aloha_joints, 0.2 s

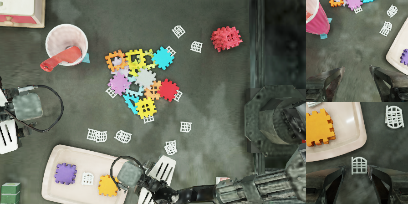R joints 28 20 24 -23 37 72, -151 -80 11, 12 28 -95, 90 -44 -2, 37. L joints -2 -24 56 12 37 -28, 20 204 105, 11 -37 -92, -95 -30 1, 51. Camera 13 3 840, 4 -13 -99, 0 -99 13
[-0.030, -0.423, 0.977, 0.209, 0.637, -0.488, 1.00, 0.482, 0.345, 0.425, -0.403, 0.643, 1.263, 0.73]

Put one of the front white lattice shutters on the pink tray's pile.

[-0.030, -0.423, 0.977, 0.209, 0.637, -0.488, 1.00, 0.476, 0.342, 0.436, -0.403, 0.636, 1.260, 0.56]
